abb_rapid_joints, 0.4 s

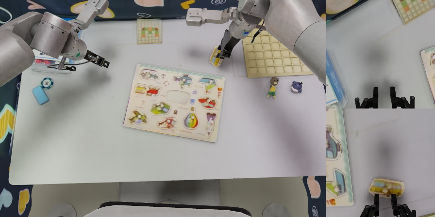R joints 87 18 -119 -48 48 28 55, 552 -158 50, 4 17 -99, 98 -20 0, 21. L joints -89 48 105 -86 -111 55 20, 504 226 83, 26 -13 -96, -43 -90 0, 22. Camera 135 13 839, 28 1 -96, 1 -100 -1
T_ROB_R: MoveAbsJ [87.3,18.3,-119.5,-47.7,47.6,27.9,54.8], vmax, fine, tool0;
T_ROB_R: g_MoveTo 21.5;
T_ROB_L: MoveAbsJ [-89.0,48.2,105.5,-85.6,-111.4,55.2,20.1], vmax, fine, tool0;
T_ROB_L: g_MoveTo 21.7;

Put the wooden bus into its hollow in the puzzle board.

T_ROB_R: MoveAbsJ [84.3,16.0,-119.6,-43.3,47.4,25.9,54.7], vmax, fine, tool0;
T_ROB_R: g_MoveTo 22.9;
T_ROB_L: g_MoveTo 22.3;
